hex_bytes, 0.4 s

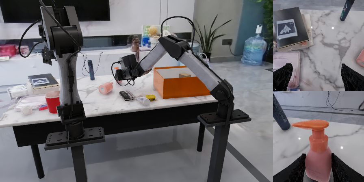R -114 409 1253, -50 35 79, 86 7 51, 41. L -376 255 998, -15 71 69, 97 -1 23, 79. Camera 456, 0 38 93, 100 1 0

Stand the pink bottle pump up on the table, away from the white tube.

5DA81B7E184F5D97A4FFF80080080080080080027D
